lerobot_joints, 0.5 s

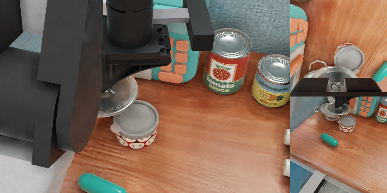R joints 6 124 110 -79 0 71, 386 80 79, -6 -1 -100, -90 -42 5, 1. Camera -2 -137 572, 61 23 -76, 36 -93 0
{"j1.pos": 5.8, "j2.pos": 124.1, "j3.pos": 110.4, "j4.pos": -79.4, "j5.pos": 0.2, "j6.pos": 70.6, "grip.pos": 2}

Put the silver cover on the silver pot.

{"j1.pos": 8.7, "j2.pos": 124.2, "j3.pos": 112.7, "j4.pos": -79.9, "j5.pos": -0.1, "j6.pos": 78.7, "grip.pos": 0}
